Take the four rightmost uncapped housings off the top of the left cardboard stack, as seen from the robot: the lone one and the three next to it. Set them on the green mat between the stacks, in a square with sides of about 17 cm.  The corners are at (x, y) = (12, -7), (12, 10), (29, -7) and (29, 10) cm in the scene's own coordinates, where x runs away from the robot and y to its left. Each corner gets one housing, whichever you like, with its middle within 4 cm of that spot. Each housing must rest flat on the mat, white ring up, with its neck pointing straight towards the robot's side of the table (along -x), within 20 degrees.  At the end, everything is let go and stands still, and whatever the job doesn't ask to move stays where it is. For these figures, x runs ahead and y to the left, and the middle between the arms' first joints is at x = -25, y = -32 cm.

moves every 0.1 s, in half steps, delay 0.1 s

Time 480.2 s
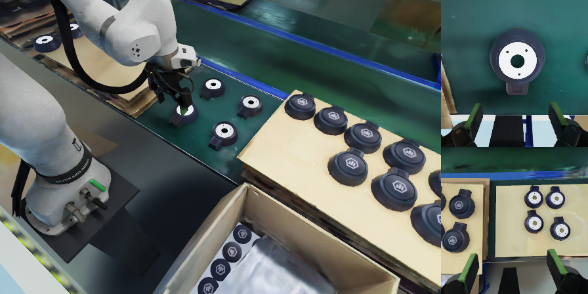C554 R663563258529587540583498444091e566520141 L467638389501600503583501445090e410493327

L531302489531506475500
L540312488531504475500
L548322490531502475500
L546356489521500481500
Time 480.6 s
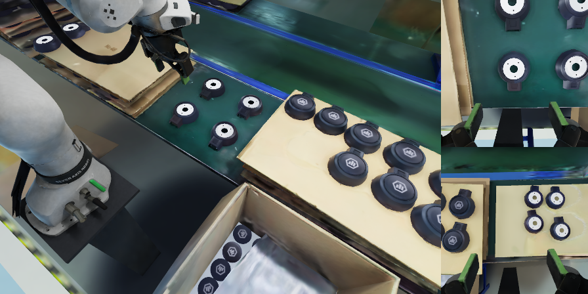C554 R663563258529587540583498444091e566520141 L472613392511598518582501443090e391498304

L540386488513500487500
L530428487504500492500e479520476
L523462487e494506494
L518484488
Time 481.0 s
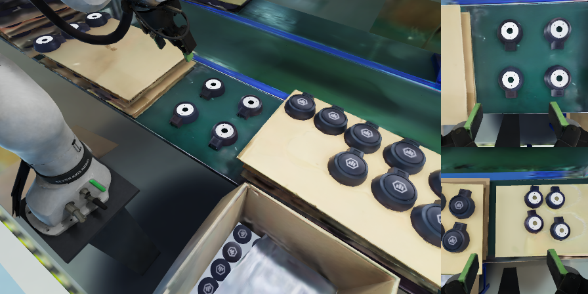C554 R663563258529587540583498444091e566520141 L476593392520593530582501443090e381506292

L515492490494500502500
L513492491494500502500
L513492491493500500500
L513492494493500500500
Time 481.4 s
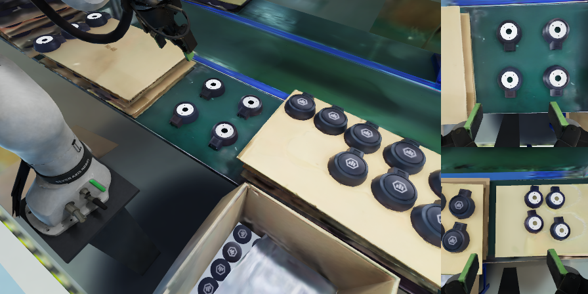C554 R663563258529587540583498444091e566520141 L477593391520593530582501443090e380506291

L511494495
L509498496
L506500498
L503502498
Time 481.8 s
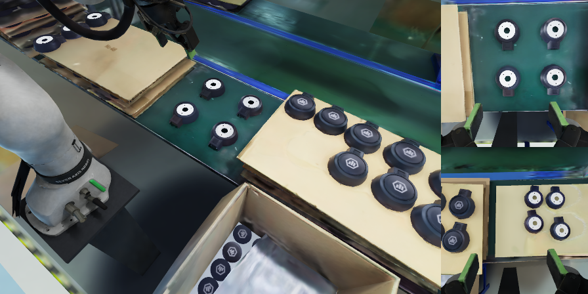C554 R663563258529587540583498444091e566520141 L478592391520594528582500443090e381505292

hold
hold
hold
hold
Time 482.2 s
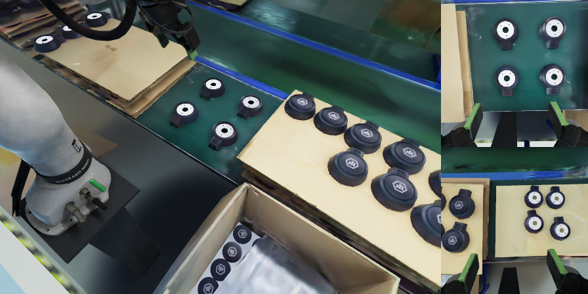C554 R663563258529587540583498444091e566520141 L479592391519594527582500443090e382505293

hold
hold
hold
hold
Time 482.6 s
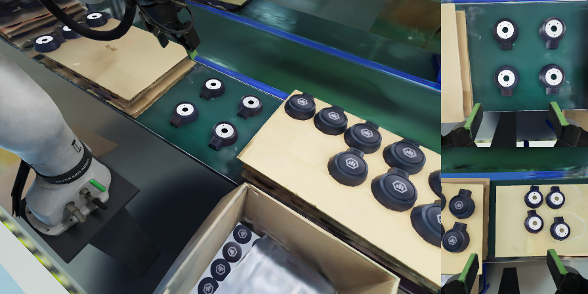C554 R663563258529587540583498444091e566520141 L479592391520594527582499443090e381505293

hold
hold
hold
hold
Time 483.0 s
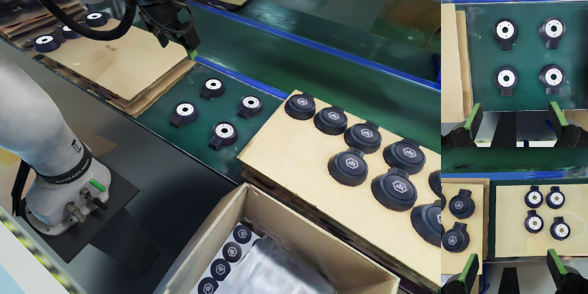C554 R663563258529587540583498444091e566520141 L479592391520594527582499443090e381505293

hold
hold
hold
hold
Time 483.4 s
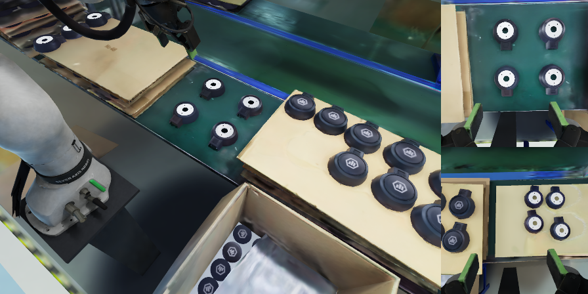C554 R663563258529587540583498444091e566520141 L479592391520594527582499443090e381505293

hold
hold
hold
hold
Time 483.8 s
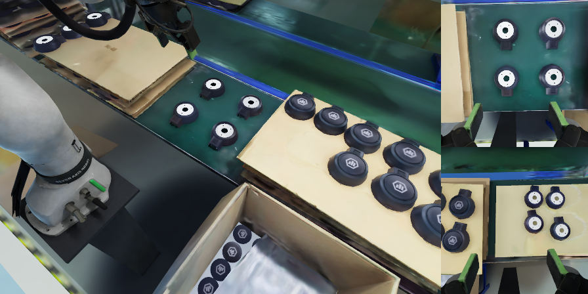C554 R663563258529587540583498444091e566520141 L479592391520594527582499443090e381505293

done
